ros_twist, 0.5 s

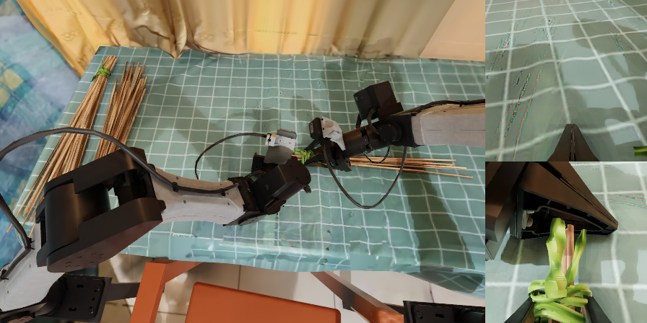R 336 -121 19, -7 80 -60, 100 5 -4, 29. L 365 -49 12, 91 -16 -37, -18 -98 -2, 0. Camera 54 3 557, 44 6 -90, 7 -100 -3

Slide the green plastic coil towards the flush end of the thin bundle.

right_twist: {linear: {x: 0.000, y: -0.001, z: 0.001}, angular: {x: -0.01, y: 0.00, z: -0.01}}
right_gripper: {position: 0.018}
left_twist: {linear: {x: 0.000, y: 0.000, z: 0.000}, angular: {x: 0.00, y: 0.00, z: 0.00}}
left_gripper: {position: 0.000}
